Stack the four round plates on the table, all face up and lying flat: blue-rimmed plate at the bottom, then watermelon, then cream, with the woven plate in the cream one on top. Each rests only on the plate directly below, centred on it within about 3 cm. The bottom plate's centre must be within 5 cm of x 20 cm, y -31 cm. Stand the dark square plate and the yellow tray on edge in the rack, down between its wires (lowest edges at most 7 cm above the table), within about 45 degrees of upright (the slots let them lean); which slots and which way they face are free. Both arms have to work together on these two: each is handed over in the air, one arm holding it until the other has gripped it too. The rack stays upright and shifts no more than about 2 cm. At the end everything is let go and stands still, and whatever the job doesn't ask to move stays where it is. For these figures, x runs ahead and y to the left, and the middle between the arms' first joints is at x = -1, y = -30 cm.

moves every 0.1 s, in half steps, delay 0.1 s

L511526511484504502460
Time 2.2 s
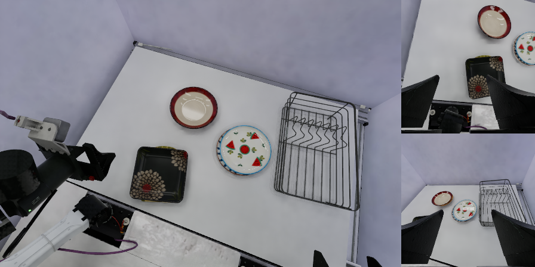C570 R559589233514496599597518487093 L430625288525553581597486479093

L520552524469510502460
L520552524468510504460
L525568528462514502476
L533568525460522496480
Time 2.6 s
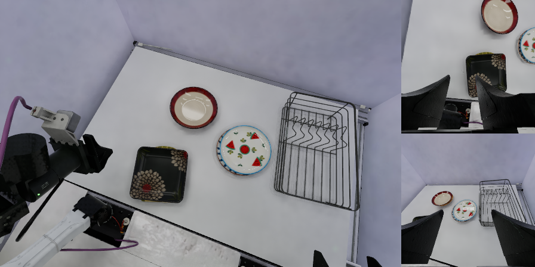C570 R559589233514496599597518487093 L431631291523564573597485482044

L528572527457522488491
L523574533454520485500
L522574531453522478500
L521566528458524471500
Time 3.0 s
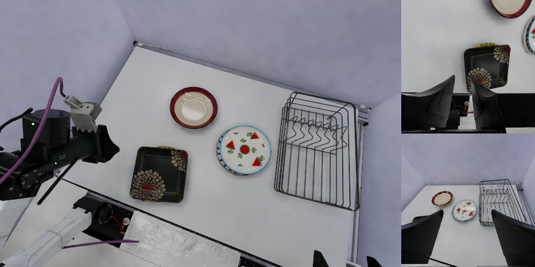C570 R559589233514496599597518487093 L432643295527580553596479483030

L515562526463522465500
L510556522468522458500
L505554519470520453500
L502552516471518451500
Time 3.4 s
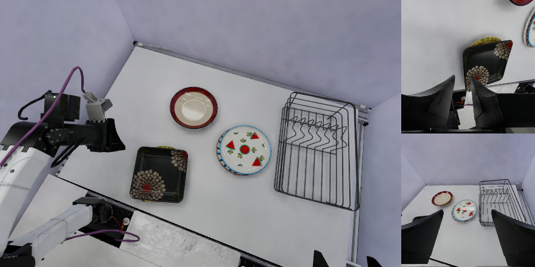C570 R559589233514496599597518487093 L432655299541586530591462487030

L498552506475518446500
L496552494478518445500
L502542460484514445500
L508528434490512450500
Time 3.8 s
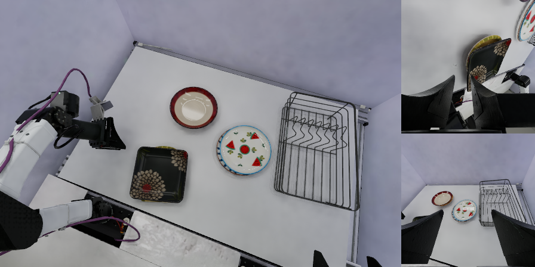C570 R559589233514496599597518487093 L429666301559580514581442493030

L517510425494510456500
L522494431502504464500
L526484444506498470500
L527480446506492476500
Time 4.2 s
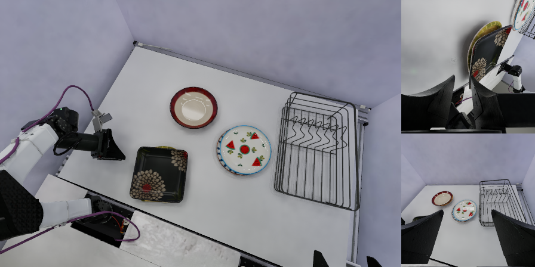C570 R559589233514496599597518487093 L428671291571570509571429494030

L524474458509492480500
L522476468508492482500
L520480474503492482500
L520482474501492483500
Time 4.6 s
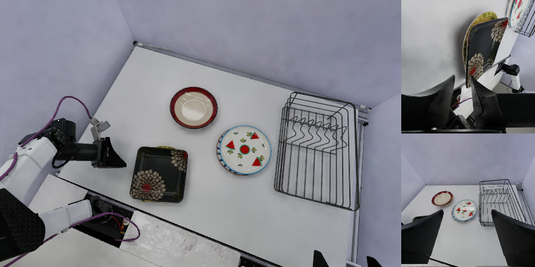C570 R559589233514496599597518487093 L430671285574566514567426494030

L516482477503492484500
L516482477503492484500
L516482477503494484500
L517482481502496486500
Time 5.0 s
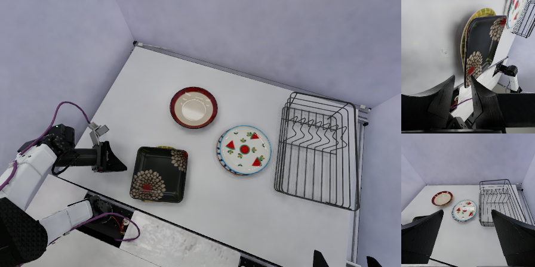C570 R559589233514496599597518487093 L431671283575564517566425496030

L516480487501498487500
L515480489499498487500
L515480491499498487500
L515482491499498487500
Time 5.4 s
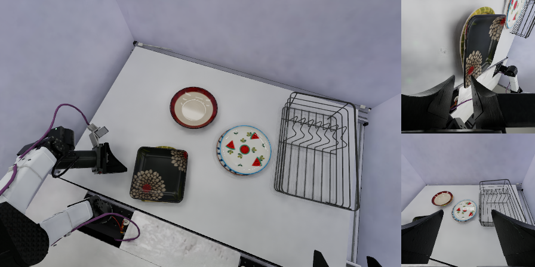C570 R559589233514496599597518487093 L431671282575564519565424495030

L513482490498498488500
L513482490498498488500
L513482490498498488500
L513482490498498488500
L513482490498498488500
L513482490498498488500
L513484490498498488500
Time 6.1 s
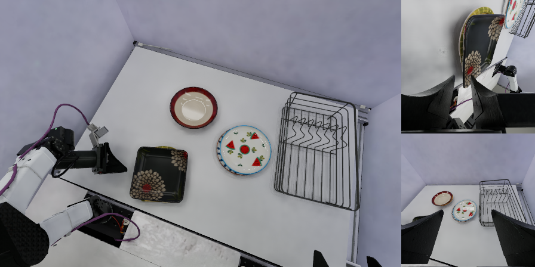C570 R559589233514496599597518487093 L432670282576563519564424496030

L509490493499500491500
L507494494
L503498497
hold
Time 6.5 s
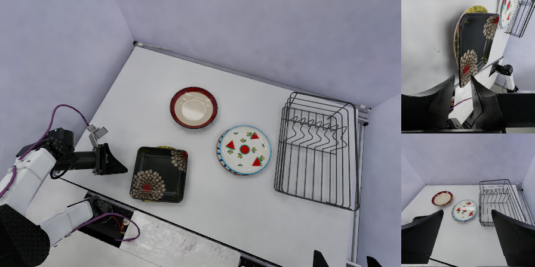C570 R559589233514496599597518487093 L433669281578560519562421496030

hold
hold
L509514499
L516526503
L517530505498498499500
